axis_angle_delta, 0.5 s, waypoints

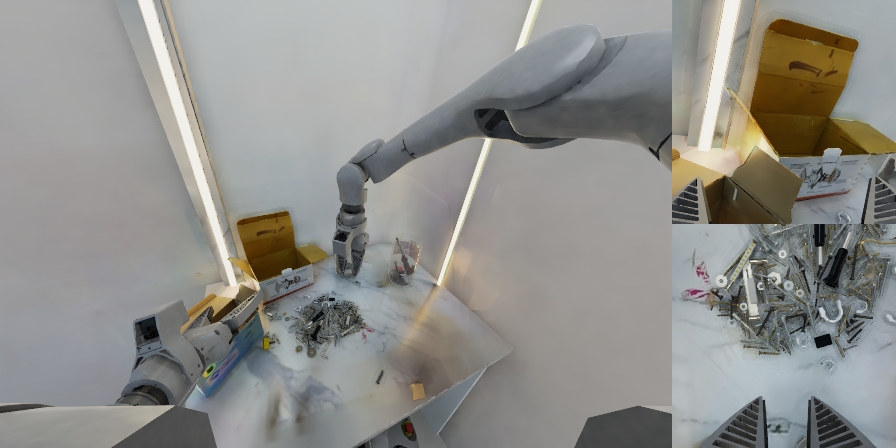R 389 -19 119, 4 0 -100, 39 92 2, 31. L 211 268 188, 93 2 -37, 14 -94 30, 119. Base. Camera -119 24 603, 86 0 -51, 0 -100 0

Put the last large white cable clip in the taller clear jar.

right position: -4.0 7.8 -6.9; rotation: -0.02 0.17 0.98 14.2; gripper: 3.1
left position: 0.0 0.0 0.0
base: 0.0 0.0 0.0
